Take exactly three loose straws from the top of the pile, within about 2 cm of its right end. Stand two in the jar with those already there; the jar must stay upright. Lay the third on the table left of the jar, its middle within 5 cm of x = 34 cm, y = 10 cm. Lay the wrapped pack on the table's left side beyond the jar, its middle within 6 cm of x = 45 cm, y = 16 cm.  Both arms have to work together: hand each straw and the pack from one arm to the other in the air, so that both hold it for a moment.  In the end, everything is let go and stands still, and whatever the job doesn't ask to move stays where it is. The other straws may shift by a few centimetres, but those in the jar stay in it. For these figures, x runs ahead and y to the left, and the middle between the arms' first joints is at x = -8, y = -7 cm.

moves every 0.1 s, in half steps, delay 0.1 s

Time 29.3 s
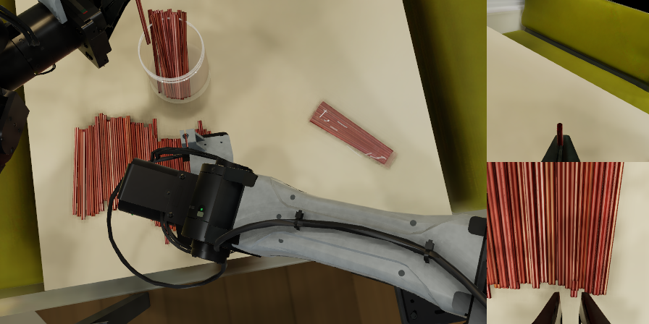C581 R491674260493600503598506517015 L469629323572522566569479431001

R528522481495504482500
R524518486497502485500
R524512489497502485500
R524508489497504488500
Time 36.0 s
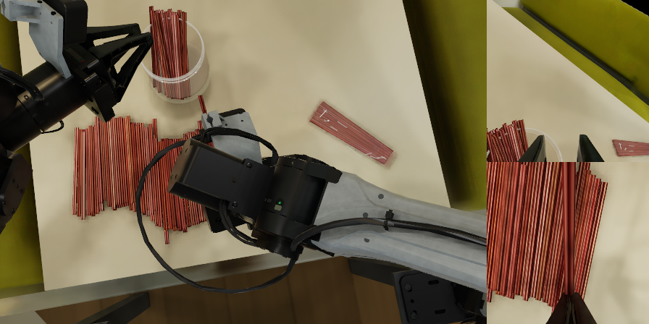C581 R494667270469593520591524534003 L471632307571528565570459441021

R437386593566458576500 L506492467443470488500
R437394567554464565500 L494510480459476494500
R444404545544468555500 L493510486473484496500
R452418522532476541500 L494496492486488497500
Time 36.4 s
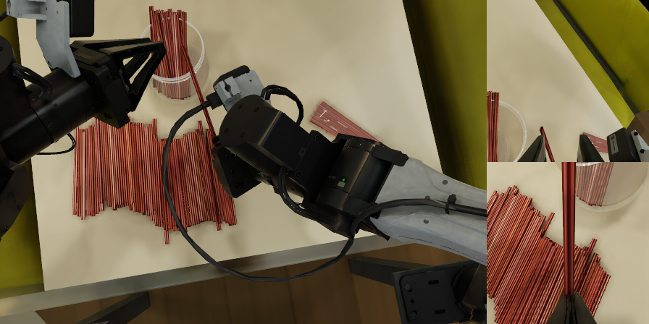C581 R491660284442575534577535554003 L474631303566540563572443461021

R465430509524484532500 L497486495496492498500
R473440503517490525500 L498478497499494498500
R481448501513492523500 L499476498
R484454498511494519500 L501476497
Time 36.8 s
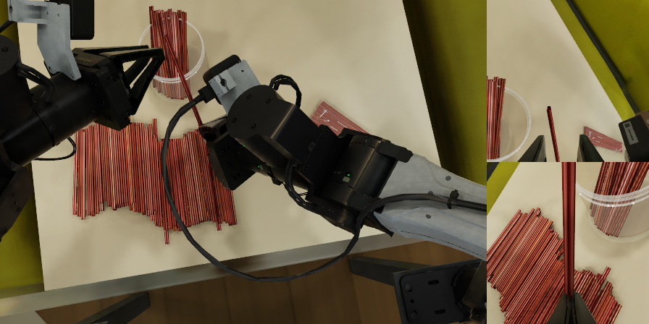C581 R487656286435568535570536561003 L473632302564544563573441466021

R486454500511494519500 L500484500
R487458502510496518500 L500494500
R487470502506498513500
R492486503503500508500
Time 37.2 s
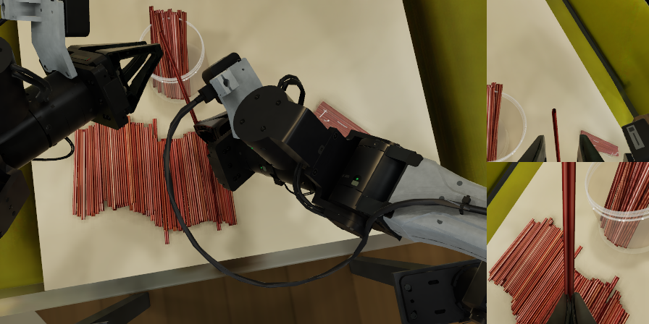C581 R486652286430562536566538564003 L473629302564542564573441467021

hold
hold
hold
R502504499
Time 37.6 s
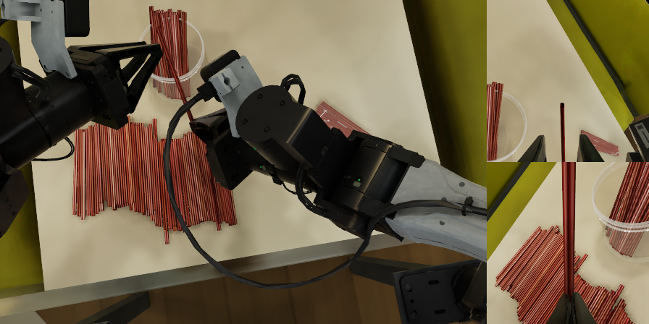C581 R485650286428559536565539565003 L473629302564543564573441467021

hold
hold
R502504499
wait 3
L504504502
L505506504
L511510509
L516514516
L519516521
L521514524
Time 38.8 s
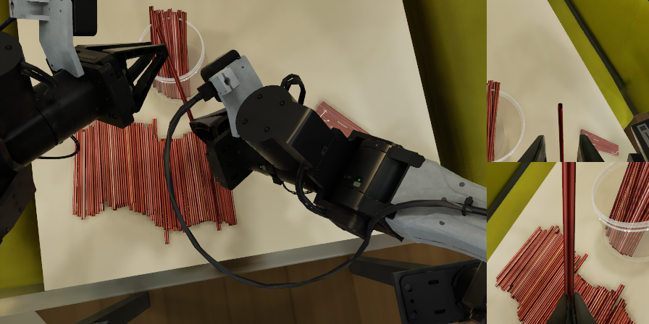C581 R485650286428559536565540565003 L475631302564544563573440467021

L515508522
L511504519506498498500
L505500514506498498495
L502498511504498499495
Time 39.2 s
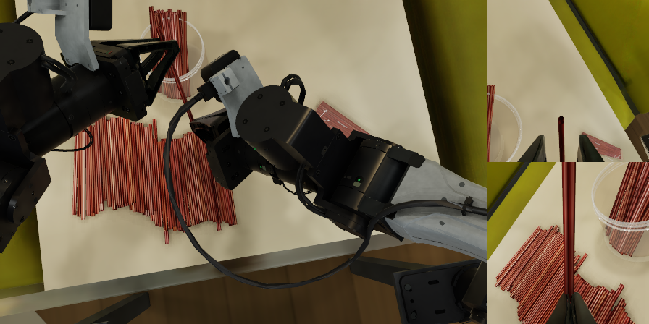C581 R485650286428559536565540565003 L477633305564543563573440467021

L502500506503498501494
L502502506503498501494
L502502506503498501494
L502502506502498499495
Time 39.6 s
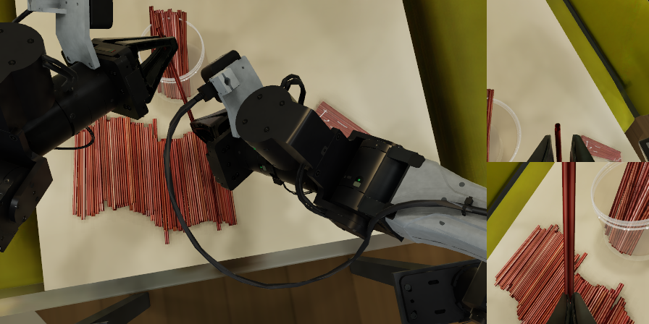C581 R485651286428560536565540565003 L478633305564542564573441466012

L501504504500498500495
L499504503500500500495
L500504500500500500495
hold
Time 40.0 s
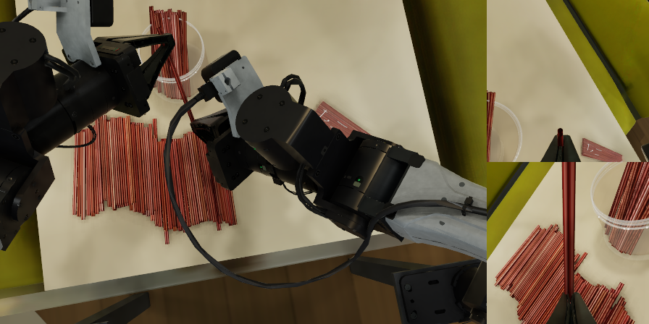C581 R485651286428560536565540564003 L478633306564542565573441467001

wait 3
L502502499500500500507
hold
R500500500500498500528
R500500500500498500528
R500500500502498499516 L499504498
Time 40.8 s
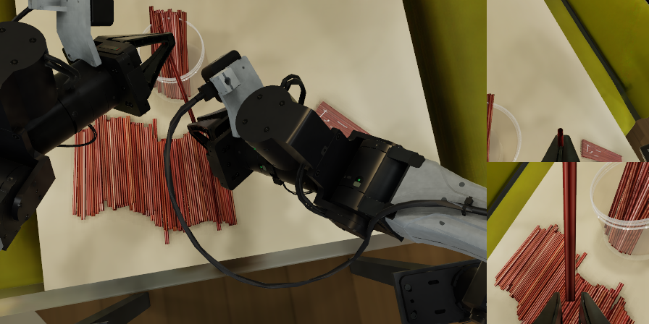C581 R485651286428560536566540564022 L478632306564541565573441466001

L498508497
L498508497
L498508497
R504504495 L488512501491500501500
